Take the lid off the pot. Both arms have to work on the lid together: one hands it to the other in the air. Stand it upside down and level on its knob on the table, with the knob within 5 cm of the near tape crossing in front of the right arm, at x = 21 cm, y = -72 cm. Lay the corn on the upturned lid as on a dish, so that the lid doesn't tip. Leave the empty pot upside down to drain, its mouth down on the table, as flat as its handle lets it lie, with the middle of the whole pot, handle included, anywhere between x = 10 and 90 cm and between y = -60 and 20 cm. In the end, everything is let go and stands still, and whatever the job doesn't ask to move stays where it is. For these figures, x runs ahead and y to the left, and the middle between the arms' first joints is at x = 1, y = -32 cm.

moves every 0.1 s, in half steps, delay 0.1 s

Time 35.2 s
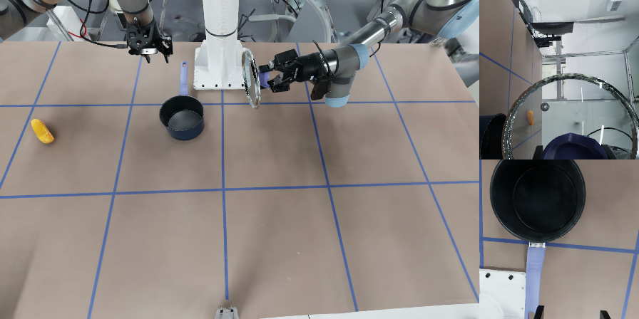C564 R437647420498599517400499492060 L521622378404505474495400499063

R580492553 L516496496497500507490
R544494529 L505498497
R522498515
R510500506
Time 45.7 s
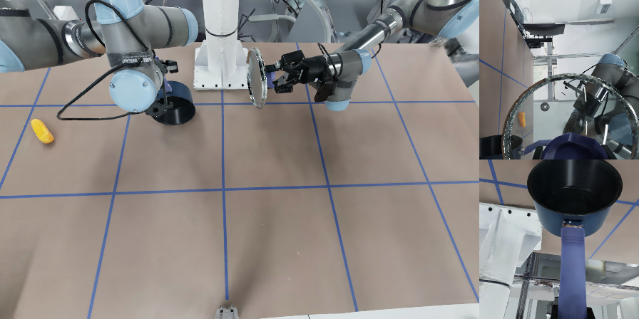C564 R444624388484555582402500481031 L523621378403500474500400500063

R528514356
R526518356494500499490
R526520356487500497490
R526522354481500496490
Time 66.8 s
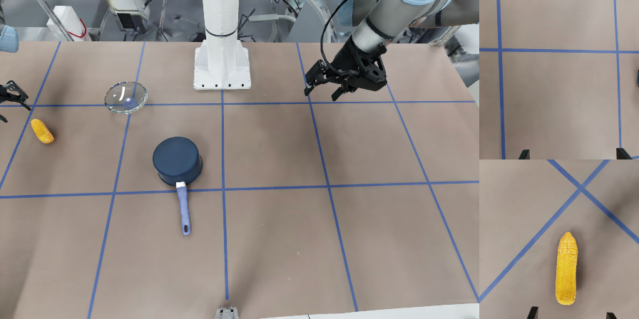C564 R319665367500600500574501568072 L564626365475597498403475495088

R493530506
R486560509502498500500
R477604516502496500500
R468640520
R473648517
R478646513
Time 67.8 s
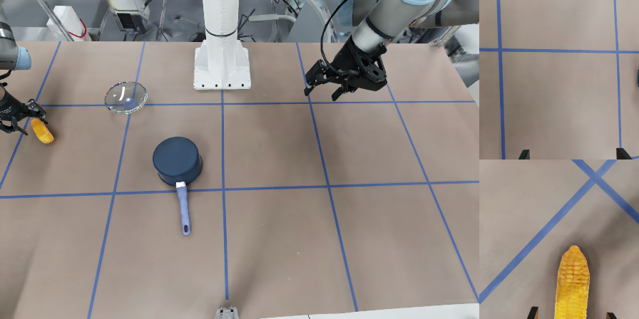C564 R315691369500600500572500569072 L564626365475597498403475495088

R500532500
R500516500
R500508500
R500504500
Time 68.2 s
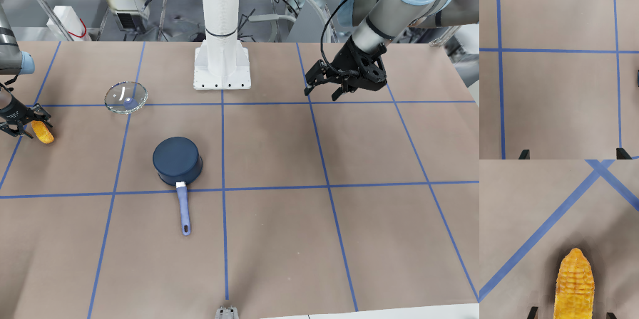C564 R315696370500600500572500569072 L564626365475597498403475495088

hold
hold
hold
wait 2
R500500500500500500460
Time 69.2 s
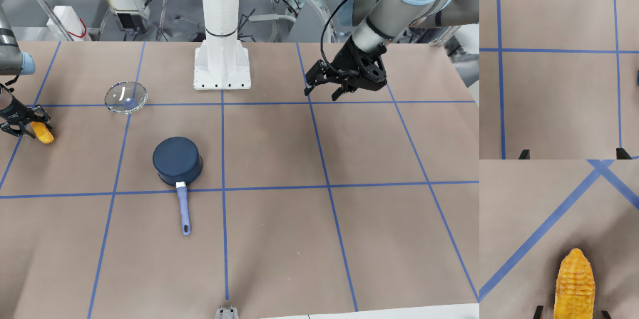C564 R315697370500600500572500569055 L564626365475597498403475495088

R500500500500500500460
R500500500500500500464
R500494502500500500466
R499496502500500500466
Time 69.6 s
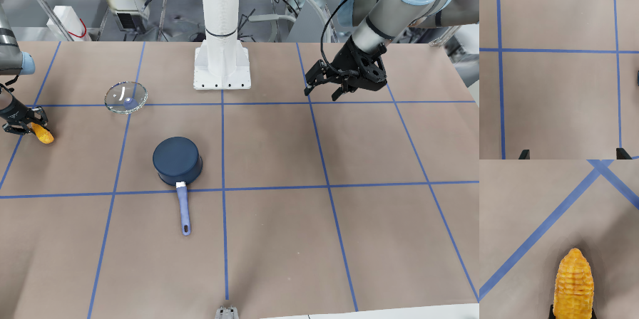C564 R315696370500600500572500569034 L564626365475597498403475495088

R499496502500500500466
R499496502
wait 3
R498464500
R498430500
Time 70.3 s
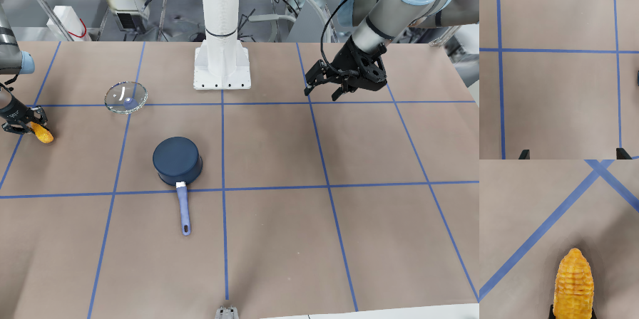C564 R315696370500600500572500569034 L564626365475597498403475495088

R516378509
R535338519
R582348545
R624368568
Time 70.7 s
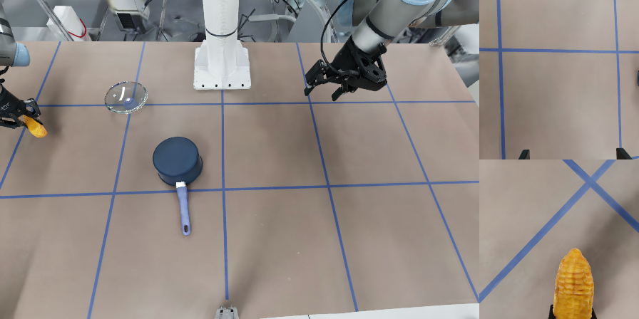C564 R317684371500600500572500569034 L564626365475597498403475495088

R662412588
R687448600
R703474607
R711488611
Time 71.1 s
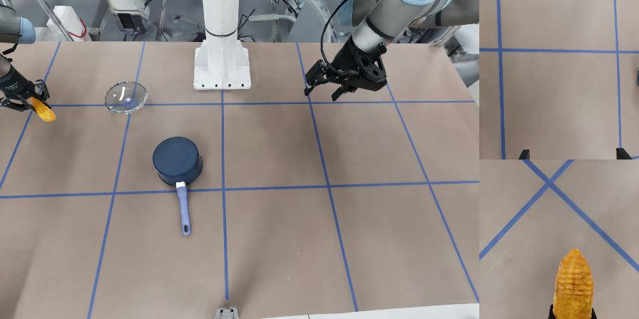C564 R334671380500600500572500569034 L564626365475597498403475495088

R715494614
R716498616
R716500616
R716500618
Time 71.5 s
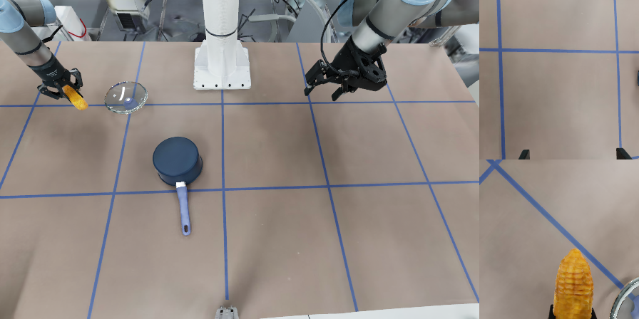C564 R359670393499600500572500569034 L564626365475597498403475495088

R701500607
R683500597
R632500572
R587500548
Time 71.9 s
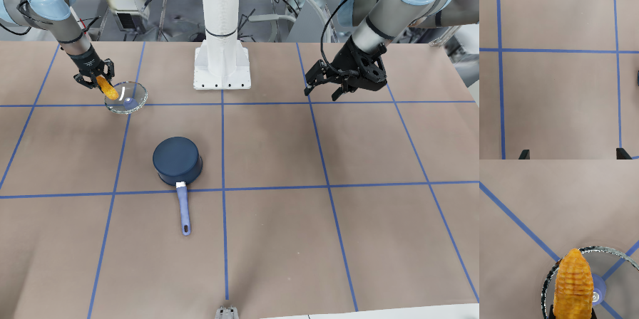C564 R383670406499600500572500569034 L564626365475597498403475495088

R549500528
R526500515
R514500507
R507500503
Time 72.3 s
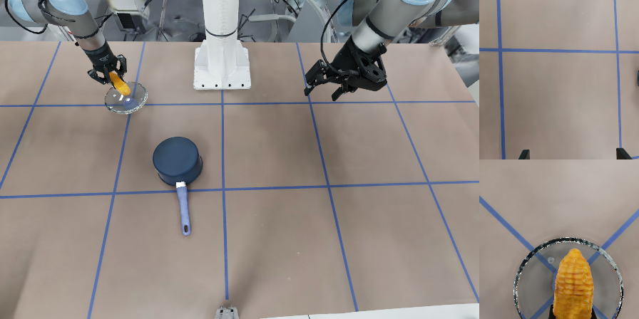C564 R391670410500600500572500569034 L564626365475597498403475495088

hold
hold
R497500497
R495500497
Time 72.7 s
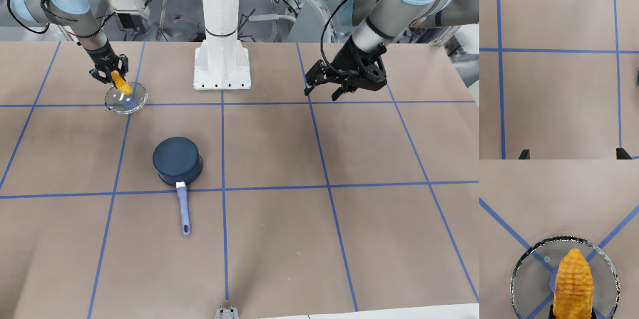C564 R392670411500600500572500569034 L564626365475597498403475495088

R495500497
R496500499
R496502499
R496502501
hold
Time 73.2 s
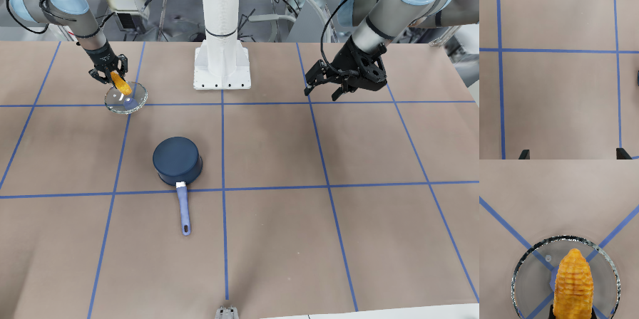C564 R392670410500600500572500569034 L564626365475597498403475495088

hold
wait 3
R499528496
R495556495
R496574493
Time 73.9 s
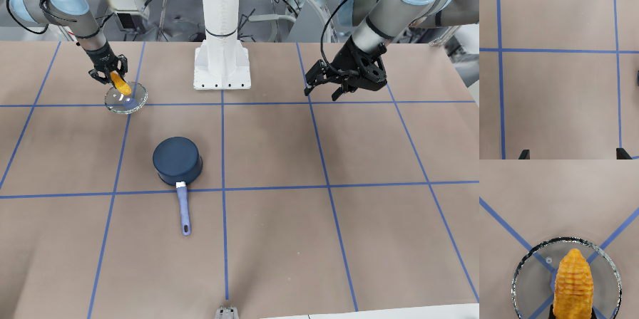C564 R391671411500600500572500569034 L564626365475597498403475495088

R498582492
R499574494
R501564496
R501544498
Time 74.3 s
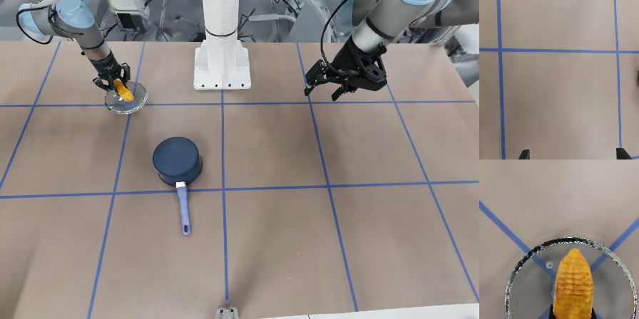C564 R390680410499600500572500569034 L564626365475597498403475495088

R502528500
R504514499
R504506499
R504502499
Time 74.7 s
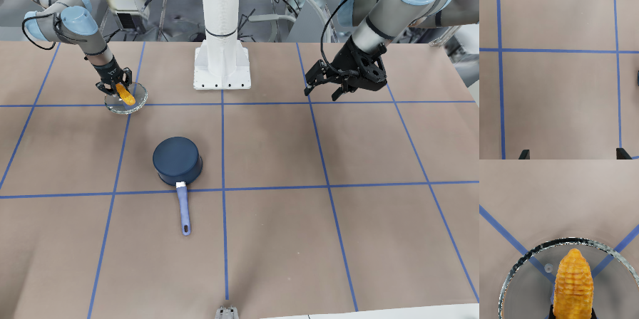C564 R390685410499600500572500569034 L564626365475597498403475495088

hold
hold
hold
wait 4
R500500500500500500524
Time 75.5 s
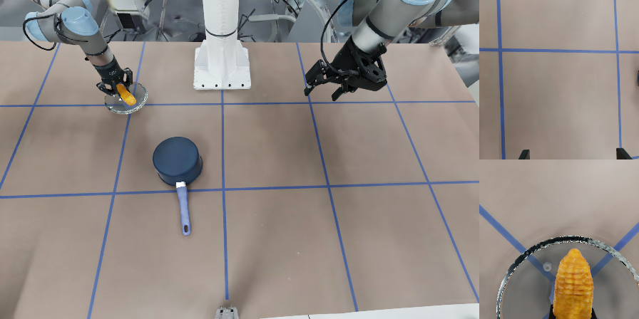C564 R391685410500600500572500569034 L564626365475597498403475495088

R500500500500500500524
R500500500500500500524
R500500500500500500524
R500500500500500500522
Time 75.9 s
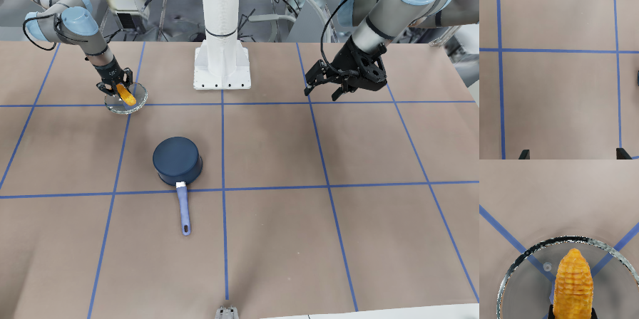C564 R391685410500600500572500569043 L564626365475597498403475495088

R500500500500500500508
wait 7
R500472500
R500446500
R494400499
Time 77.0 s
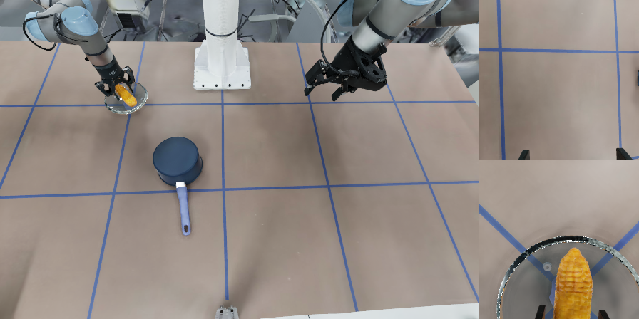C564 R391684410500600500572500569058 L564626365475597498403475495088

R485362499
R460342495
R436332490
R404342485
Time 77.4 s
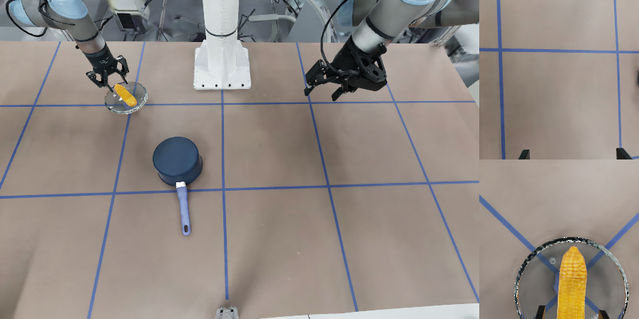C564 R389670409500600500572500569058 L564626365475597498403475495088

R381352482
R381376482
R390394485
R420428490
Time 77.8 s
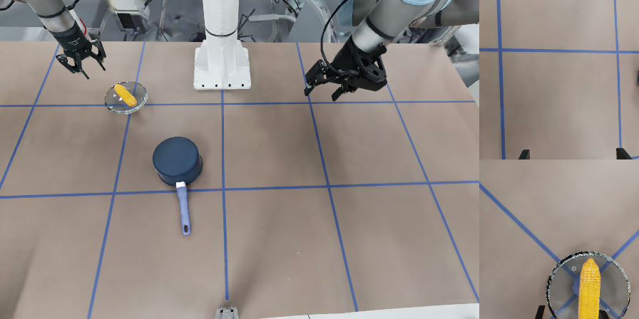C564 R376652407500600500572500569058 L564626365475597498403475495088

R449454493
R473474498
R487486499
R494492499
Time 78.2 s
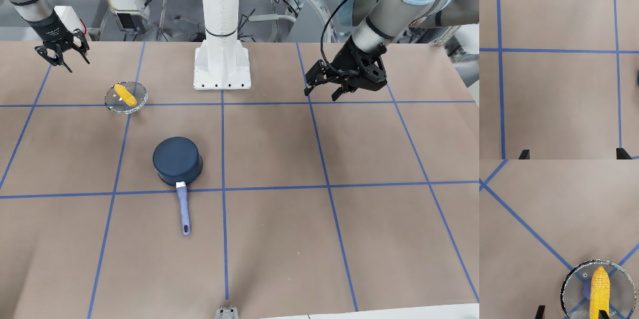C564 R369646406500600500572500569058 L564626365475597498403475495088

R496496501
hold
hold
hold
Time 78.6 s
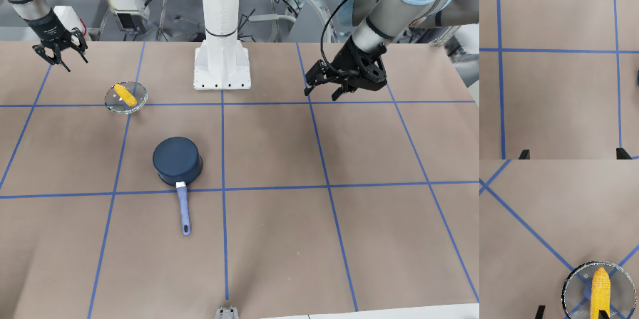C564 R368645406500600500572500569058 L564626365475597498403475495088

hold
hold
hold
hold
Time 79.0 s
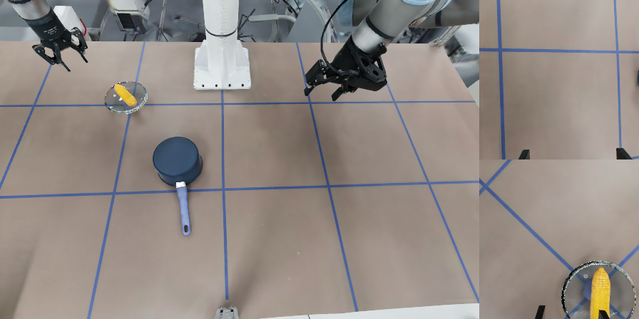C564 R368645406500600500572500569058 L564626365475597498403475495088

hold
hold
hold
hold
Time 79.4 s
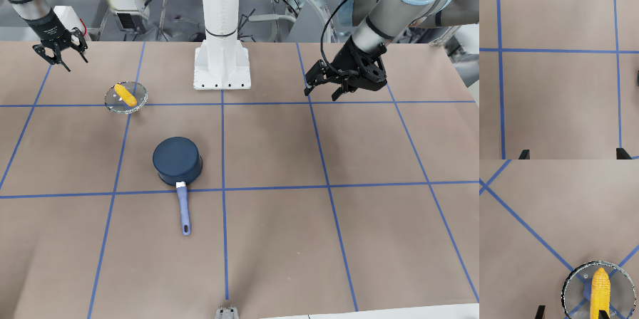C564 R368645406500600500572500569058 L564626365475597498403475495088

hold
hold
hold
hold
